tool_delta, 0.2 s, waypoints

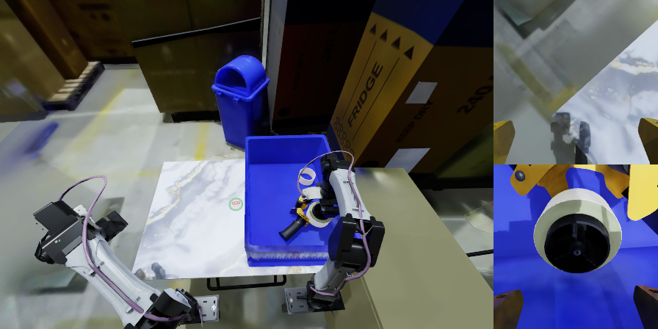R 322 741 382, 18 98 -2, 4 2 100, 86. L -456 604 204, -40 86 32, 62 0 78, 94. Camera 889, -1 78 63, 100 1 0

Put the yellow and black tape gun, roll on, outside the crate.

R501502503499501500501
